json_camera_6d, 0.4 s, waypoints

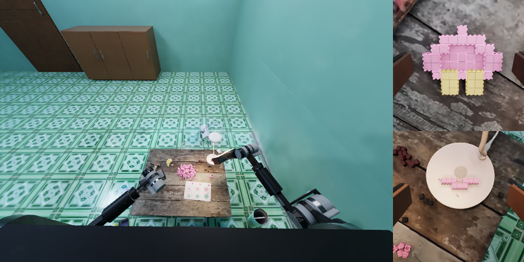R 149 195 969, -26 26 93, 87 -35 34, 74. L -275 361 906, -12 54 83, 84 -39 37, 74. Base. Camera 940, 0 -69 -73
{"right": {"position": [0.149, 0.195, 0.969], "rotation": [-0.419, -0.898, 0.135, 0.870, -0.354, 0.343], "gripper": 0.074}, "left": {"position": [-0.275, 0.361, 0.906], "rotation": [-0.525, -0.745, 0.412, 0.843, -0.387, 0.375], "gripper": 0.074}, "base": [0.000, 0.000, 0.000]}

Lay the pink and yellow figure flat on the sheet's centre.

{"right": {"position": [0.149, 0.195, 0.969], "rotation": [-0.418, -0.898, 0.135, 0.870, -0.353, 0.343], "gripper": 0.074}, "left": {"position": [-0.276, 0.372, 0.918], "rotation": [-0.525, -0.744, 0.413, 0.843, -0.387, 0.375], "gripper": 0.074}, "base": [0.000, 0.000, 0.000]}
